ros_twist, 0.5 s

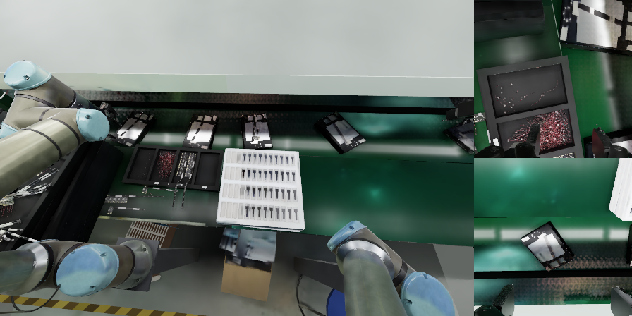R 373 -469 543, 46 0 -89, 0 100 1, 88. L 460 542 297, 19 0 -98, 96 -22 19, 52. Camera 80 5 886, 43 7 -90, 7 -100 -4

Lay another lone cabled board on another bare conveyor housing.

right_twist: {linear: {x: 0.000, y: 0.000, z: 0.000}, angular: {x: 0.00, y: 0.00, z: 0.00}}
right_gripper: {position: 0.088}
left_twist: {linear: {x: -0.033, y: 0.278, z: 0.032}, angular: {x: -0.16, y: 0.18, z: 1.44}}
left_gripper: {position: 0.052}
